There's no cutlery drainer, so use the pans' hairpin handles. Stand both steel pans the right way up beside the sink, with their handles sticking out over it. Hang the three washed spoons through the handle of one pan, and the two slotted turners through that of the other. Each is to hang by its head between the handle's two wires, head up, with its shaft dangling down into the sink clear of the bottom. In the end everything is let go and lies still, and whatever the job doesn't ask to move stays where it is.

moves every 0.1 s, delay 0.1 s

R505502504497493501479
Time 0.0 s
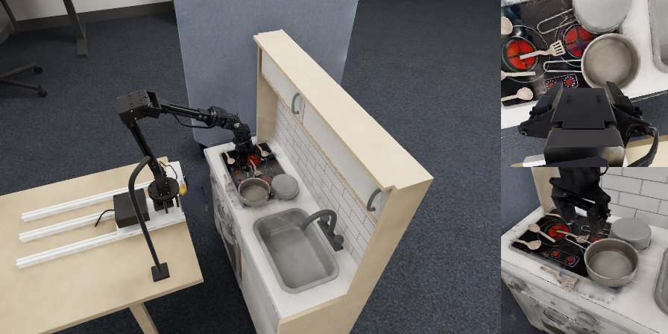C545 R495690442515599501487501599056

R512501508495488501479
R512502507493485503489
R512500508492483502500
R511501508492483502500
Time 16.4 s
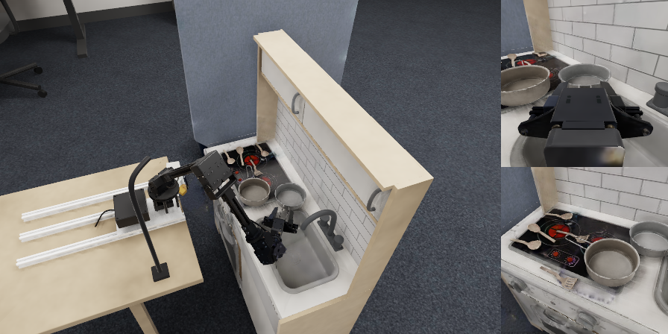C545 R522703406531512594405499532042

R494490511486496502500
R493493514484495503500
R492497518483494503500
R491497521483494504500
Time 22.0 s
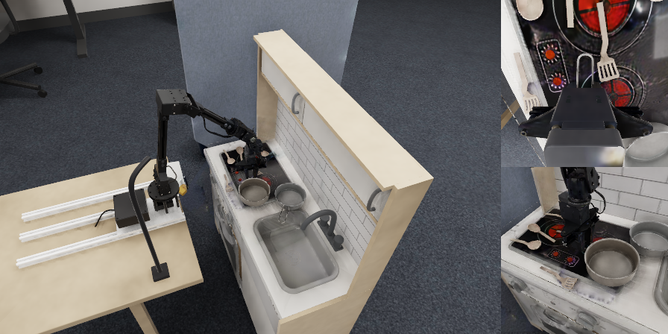C545 R497710449502600500401502483021

R500500501500500501480
R501500501500500500480
R504496501501507500490
R507494499501514501490
R510495497501518500490
R515495497500519498490
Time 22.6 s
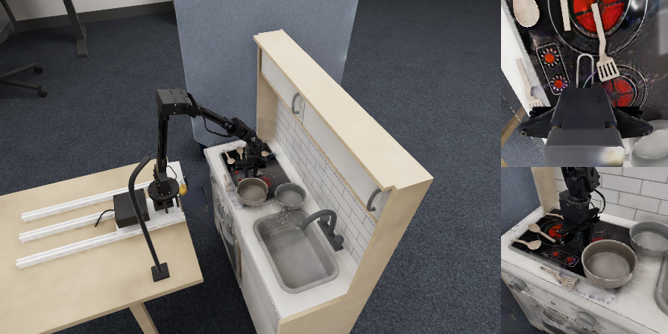C545 R498710450500600500400500496021

R516495495500520498490
R515495493500520498490
R514495491500520499490
R514495490500519499490
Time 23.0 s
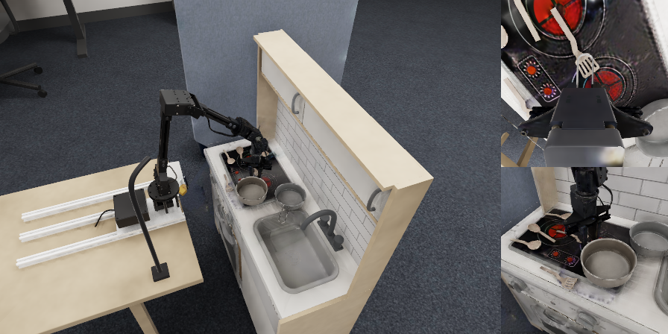C545 R503709449502600501403502525021

R515495489500520498490
R514496488500520498490
R513496487500519499490
R513495486500519499490
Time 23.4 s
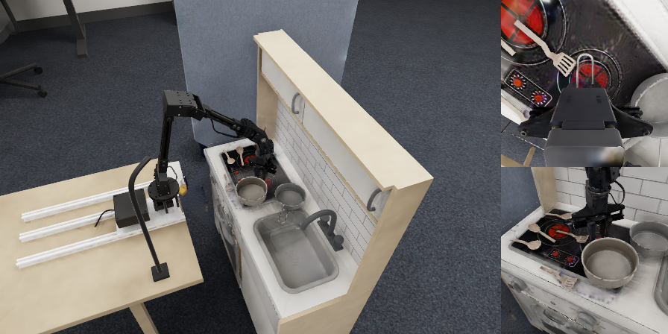C545 R508708446503600501414502552021

R512495484500520498490
R511496484500520499490
R511496483500520499490
R510496483500520499490
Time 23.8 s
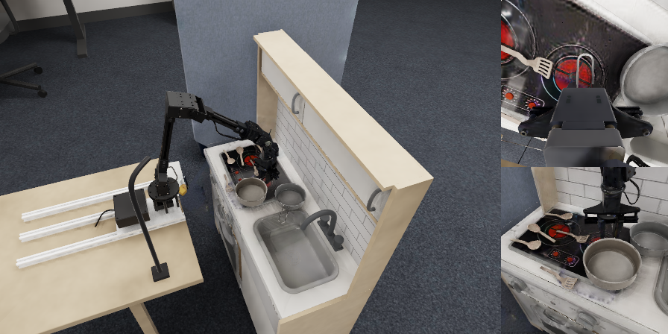C545 R512707441504600501433502574021

R509496481500520499490
R508496481500520499490
R507496481500520499490
R507496481500519499490
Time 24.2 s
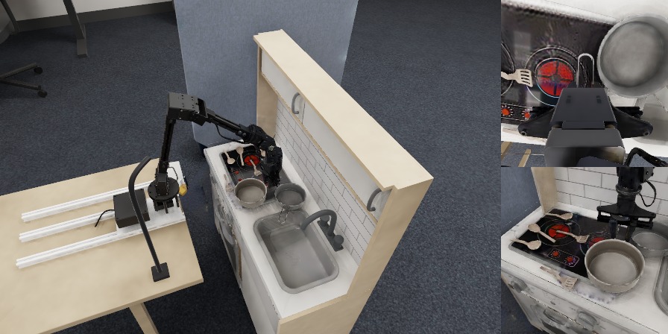C545 R515706436504600500456501590021

R506496480500519499490
R505496479500520499490
R504496479500520499490
R503496479501520500490
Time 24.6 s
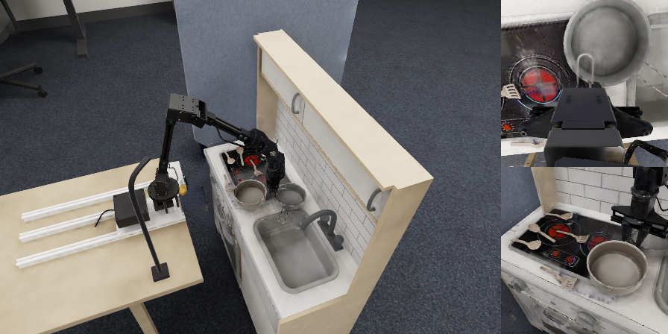C545 R517706429504600500483501599021

R502497479501520500490
R503497478500520499490
R501498479500520500490
R500497480500520500490
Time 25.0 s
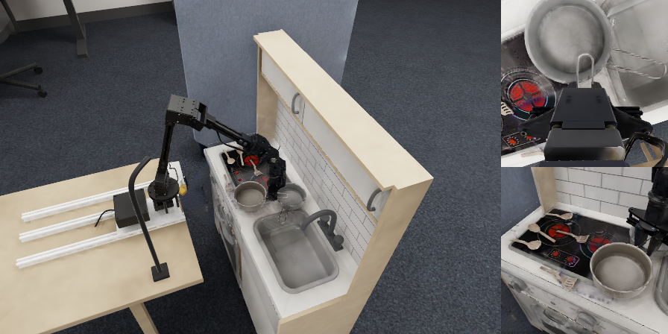C545 R517706421503600500511500599021

R499498479500520500490
R499499479500520500490
R498499480500520500490
R497499480500520500490
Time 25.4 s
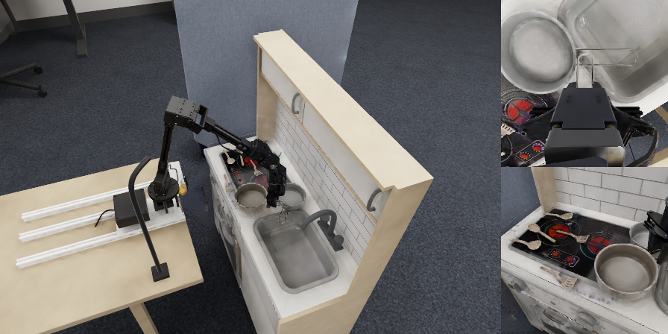C545 R517705414503600500539499592021

R495500480501520501490
R495500480500520501490
R495501481500521501490
R494501482500520501490
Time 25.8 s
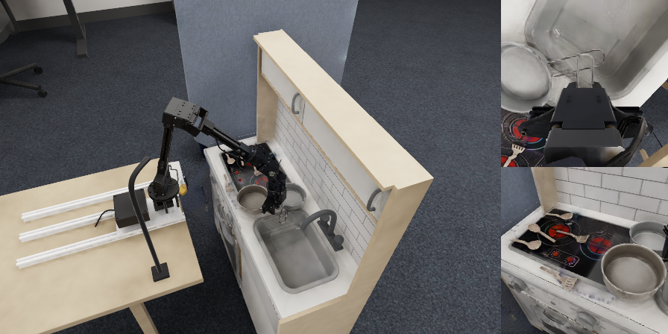C545 R517705408503600500563498578021

R492502483500520501490
R491503484500520502490
R491503485500520502490
R492503486500518501490
